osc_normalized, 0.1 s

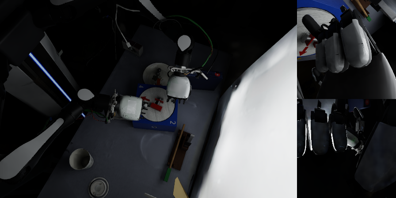R 356 49 151, -11 80 -59, -99 -13 1, 69, tips 41 119 73, 46 24 80, 26 77 10, 41 75 -2, 54 74 -18. L 498 196 143, -43 13 -89, 26 -93 -26, 23, tips 40 -95 74, 40 -45 77, 23 -72 14, 36 -75 1, 53 -72 -12. Camera 560 -223 948, -18 37 -91, 90 44 0

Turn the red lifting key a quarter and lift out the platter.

[0.002, 0.041, 0.003, 0.019, -0.009, -0.031, -0.40, 0.000, 0.000, 0.000, 0.000, 0.000, 0.000, 0.000, 0.000, 0.000, 0.000, 0.000, 0.000, 0.000, 0.000, 0.000, 0.005, 0.006, 0.006, 0.023, 0.022, -0.029, 0.59, 0.000, 0.000, 0.000, 0.000, 0.000, 0.000, 0.000, 0.000, 0.000, 0.000, 0.000, 0.000, 0.000, 0.000, 0.000]
